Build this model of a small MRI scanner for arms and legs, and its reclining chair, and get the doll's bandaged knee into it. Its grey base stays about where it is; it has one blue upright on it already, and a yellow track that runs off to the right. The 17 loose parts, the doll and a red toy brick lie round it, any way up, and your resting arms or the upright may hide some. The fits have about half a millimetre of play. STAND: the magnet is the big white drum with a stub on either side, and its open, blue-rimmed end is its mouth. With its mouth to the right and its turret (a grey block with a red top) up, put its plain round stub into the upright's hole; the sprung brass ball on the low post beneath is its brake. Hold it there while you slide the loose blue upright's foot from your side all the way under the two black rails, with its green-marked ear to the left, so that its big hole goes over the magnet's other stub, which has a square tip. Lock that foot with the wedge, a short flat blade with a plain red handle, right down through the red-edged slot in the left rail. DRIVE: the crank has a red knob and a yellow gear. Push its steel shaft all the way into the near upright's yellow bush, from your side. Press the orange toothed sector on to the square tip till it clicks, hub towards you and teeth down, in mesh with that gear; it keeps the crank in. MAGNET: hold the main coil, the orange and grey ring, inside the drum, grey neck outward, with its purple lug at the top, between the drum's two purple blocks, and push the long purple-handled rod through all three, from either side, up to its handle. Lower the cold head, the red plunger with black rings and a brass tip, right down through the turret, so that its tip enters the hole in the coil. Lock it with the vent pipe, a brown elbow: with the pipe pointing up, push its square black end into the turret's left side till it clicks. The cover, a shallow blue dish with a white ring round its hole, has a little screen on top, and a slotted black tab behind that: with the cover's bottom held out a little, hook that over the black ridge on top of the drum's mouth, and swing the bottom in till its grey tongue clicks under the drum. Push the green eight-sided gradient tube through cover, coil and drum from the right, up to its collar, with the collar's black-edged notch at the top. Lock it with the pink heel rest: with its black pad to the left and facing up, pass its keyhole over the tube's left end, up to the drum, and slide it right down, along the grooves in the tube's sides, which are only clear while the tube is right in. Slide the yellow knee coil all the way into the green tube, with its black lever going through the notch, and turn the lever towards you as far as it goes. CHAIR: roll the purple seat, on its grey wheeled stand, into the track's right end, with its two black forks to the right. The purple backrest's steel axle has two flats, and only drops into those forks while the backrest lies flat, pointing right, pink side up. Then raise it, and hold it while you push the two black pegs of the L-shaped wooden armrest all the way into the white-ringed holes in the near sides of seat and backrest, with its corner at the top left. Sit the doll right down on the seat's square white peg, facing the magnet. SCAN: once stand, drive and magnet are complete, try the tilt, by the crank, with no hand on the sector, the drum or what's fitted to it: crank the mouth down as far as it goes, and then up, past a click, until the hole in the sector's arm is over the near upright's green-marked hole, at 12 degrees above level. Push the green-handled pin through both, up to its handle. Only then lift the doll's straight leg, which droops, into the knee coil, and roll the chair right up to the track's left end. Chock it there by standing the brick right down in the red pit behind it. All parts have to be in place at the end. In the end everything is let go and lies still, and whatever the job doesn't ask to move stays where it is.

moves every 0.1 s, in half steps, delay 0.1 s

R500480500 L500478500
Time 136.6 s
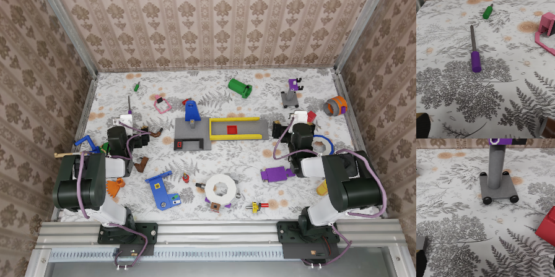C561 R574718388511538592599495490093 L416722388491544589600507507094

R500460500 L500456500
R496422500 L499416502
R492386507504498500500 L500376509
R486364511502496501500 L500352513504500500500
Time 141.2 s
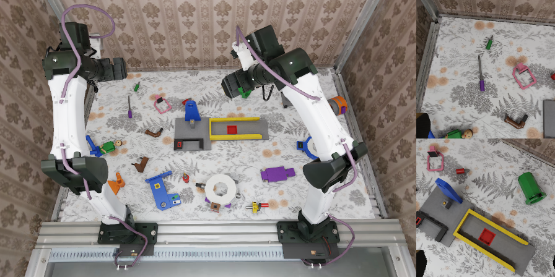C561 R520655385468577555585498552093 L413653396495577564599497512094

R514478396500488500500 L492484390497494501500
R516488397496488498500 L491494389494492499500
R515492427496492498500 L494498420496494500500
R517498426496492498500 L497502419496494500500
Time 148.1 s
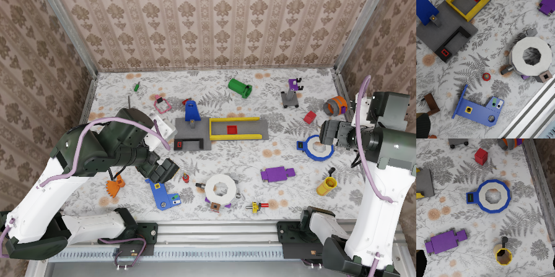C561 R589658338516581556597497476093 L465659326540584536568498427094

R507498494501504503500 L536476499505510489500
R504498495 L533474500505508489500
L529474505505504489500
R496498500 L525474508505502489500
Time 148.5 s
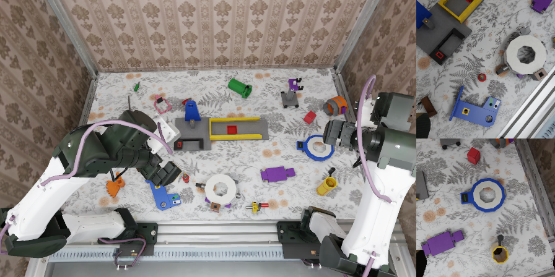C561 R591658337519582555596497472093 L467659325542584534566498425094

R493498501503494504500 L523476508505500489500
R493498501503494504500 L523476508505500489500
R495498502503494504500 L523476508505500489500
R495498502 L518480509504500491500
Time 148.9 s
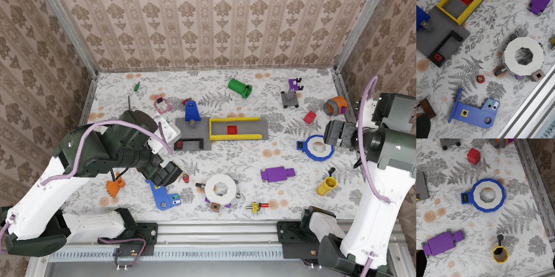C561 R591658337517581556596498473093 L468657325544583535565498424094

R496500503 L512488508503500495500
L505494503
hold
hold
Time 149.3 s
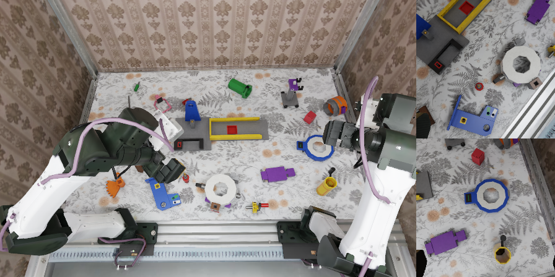C561 R590658337516581556597499475093 L470656326546581536565497424094

hold
hold
R501490525501498498500 L509492522501496498500
R504482548501496498500 L518484546501490498500
R505470573505494498500 L526480570504486497500
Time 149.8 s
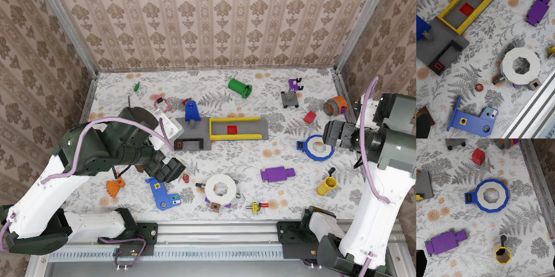C561 R590658337515581556597499476093 L470655327546581537566497425094

R510464591508496497500 L531482583504484497500
R510460596511496496500 L530486581504486497500
R506458598515498496500 L525484583504488497500
R506456598516498494500 L520480583504488495500
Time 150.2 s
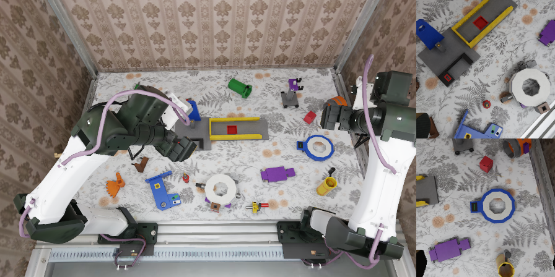C561 R590657350510583554598500481093 L476652340542581542573497432094

R506456600519498493500 L521484587504488495500
R508464577516502494500 L516494561504494497500
R507470579514502493500 L513498561503494499500
R504470584514502493500 L509496569504492497500
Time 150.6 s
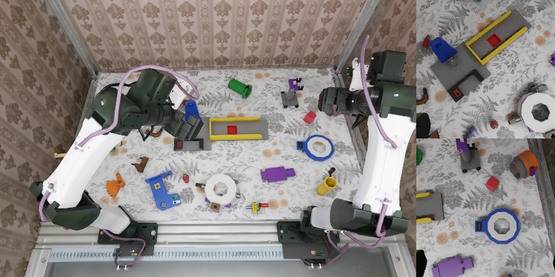C561 R590654362508582557599500485093 L479650352540579547578497438094

R503470601516500494500 L509494588504490497500
R505476582513502495500 L509504566503494499500
R503480581513502495500 L507508565503494499500
R499478586516500494500 L502506570503494499500
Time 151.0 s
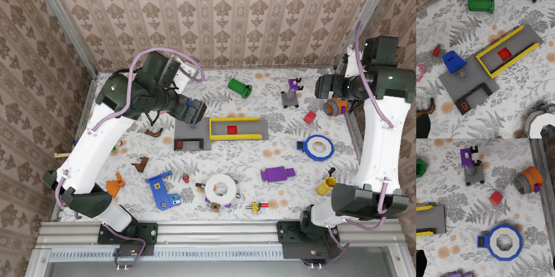C561 R589654373507581558599500488093 L480650364537578551583497444094

R494478601516498494500 L500502589504490497500
R498482583513500495500 L501506572503494499500
R496488582513502495500 L500514566501496498500
R494488577513502495500 L495512562501496498500
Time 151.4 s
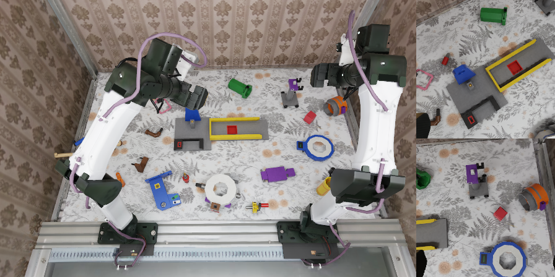C561 R588654384505580560600500492093 L480650375535577554586497449094

R490484582515502496500 L492508567504494497500
R494488579513502495500 L497512563
R499488557513504495500 L500512542
R498486550513504495500 L499510535500500500500
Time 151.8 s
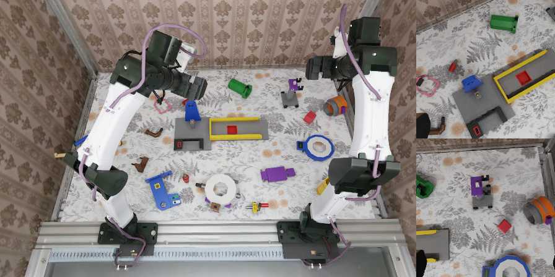C561 R586656394503579562600500494093 L479652385532575557589497454094

R498484546512504497500 L496508531
R497488549511504496500 L496508531501500498500
R497490547511504496500 L494512531
R496492545511504496500 L493516528
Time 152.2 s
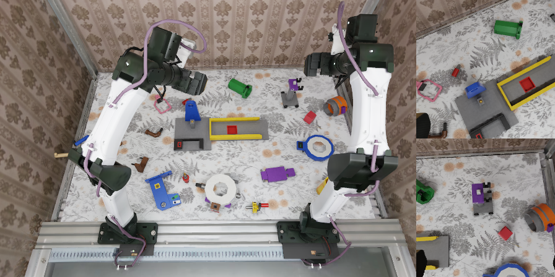C561 R586655397503578563600500495093 L479651388532575559589497455094

R498488541511504496500 L496516527498500499500
R497488543511504496500 L498514528
R497488543511504496500 L499512526
R498488537510504498500 L499510521
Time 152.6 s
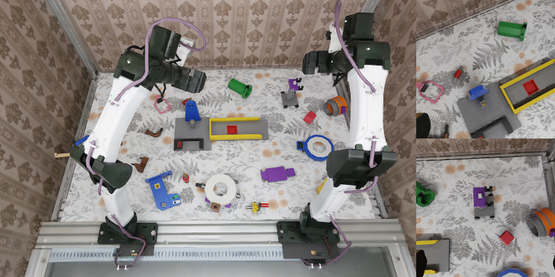C561 R585656400503577563600500496093 L478652391531574559590497456094

R499488530510506498500 L497510516
R501486527511506496500 L498508513
R501486525511506496500 L499508511
R500486524508506497500 L500510509
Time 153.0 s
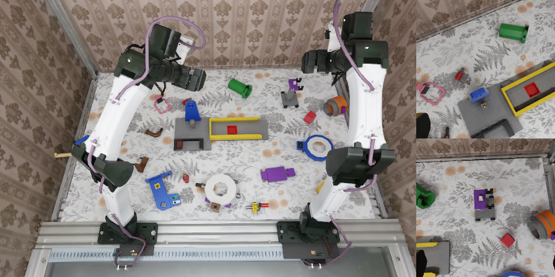C561 R585656401503577564600500496093 L478652392531574560590497457094

R500488522508506497500 L498512508
R501490521506504496500 L499510506
R503494512504504497500 L500508504
R503496508 L504504502
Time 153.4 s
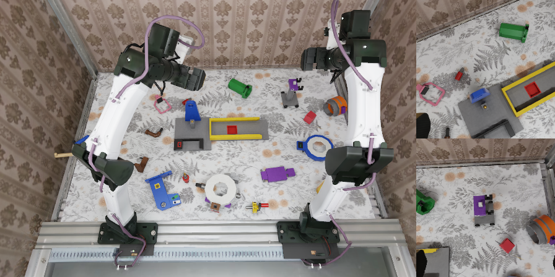C561 R585655403504575566600499495093 L478653393531575559590497456094

R501496503
hold
hold
hold
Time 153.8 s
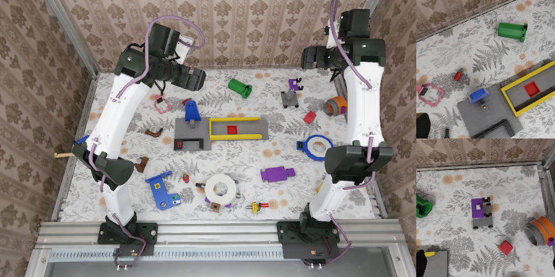C561 R585655404506575566600498493093 L478654393532575558589497455094

hold
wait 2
L494510484498508504490
L489520466496516505490
L483538443493528506478
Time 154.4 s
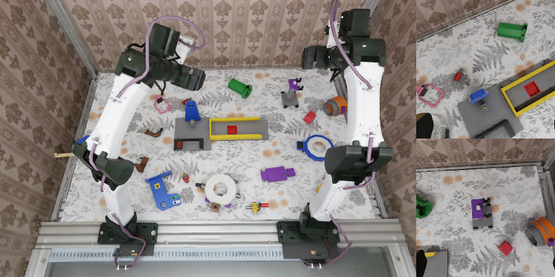C561 R585655404506575566600498493093 L478655393532576557589497454087

L475530422495536502483
L478500425504532495492
L483494428509534491483
L488508428509538491483
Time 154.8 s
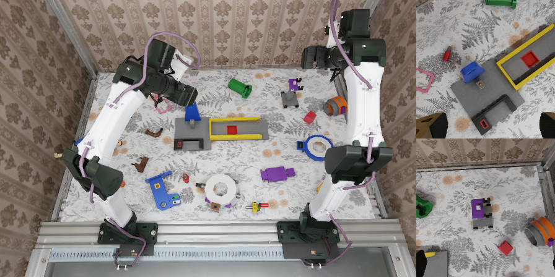C561 R585655404506575566600498493093 L475665385536581546582496442065

L488526428503538493491
L488534428504538491488
L490536427508538488488
L488536423509540486494
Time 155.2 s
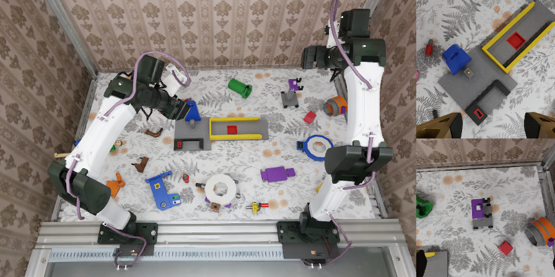C561 R585655404506575566600498493093 L471675374546581536570492429041

L490534424511538485500
L493534426512538484500
L494540424511538481500
L499524442510530485500
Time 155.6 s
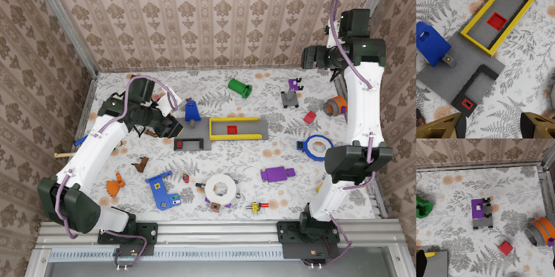C561 R585655404506575566600498493093 L468683365554578530559490420041

L498524444512530484500
L500530440514530480500
L490548427512530479500
L495530440510526483500
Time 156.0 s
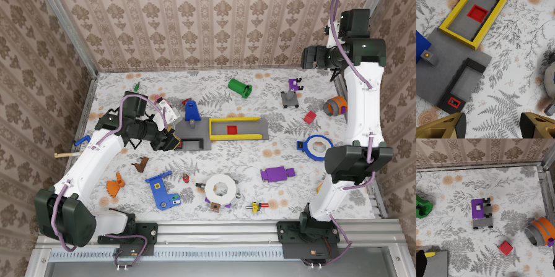C561 R585655404506575566600498493093 L466693356564573525546489412041

L500528445513526482500
L501534443517526479500
L494554429515526478500
L497534441513522482500
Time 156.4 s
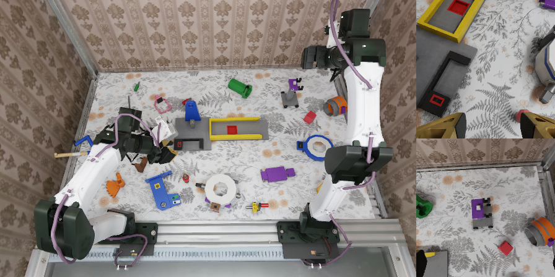C561 R585655404506575566600498493093 L464700350570568522538490408041

L501530447514522480500
L502532450517522479500
L499542442512520479500
L501536447511518481500
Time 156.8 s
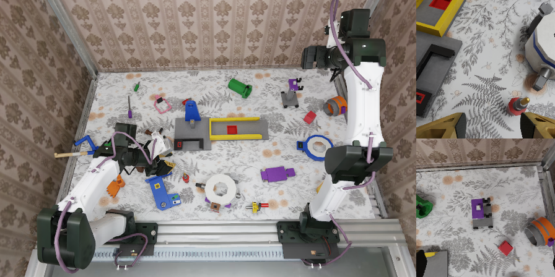C561 R585655404506575566600498493093 L462708343576562520531493405041

L505514462512516484500
L505508467511514485500
L505508467509512486500
L505514462504510486500
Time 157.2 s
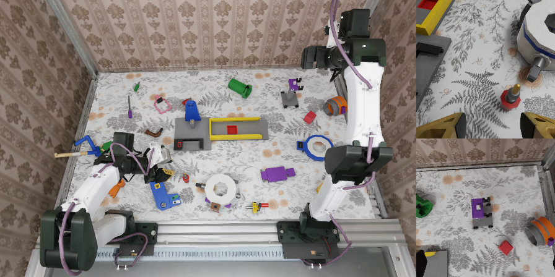C561 R585655403506575566600498493093 L462712340580558519525497403041

L505514462502508487500
L503512466503508488500
L504510469503508488500
L505510467501506489500
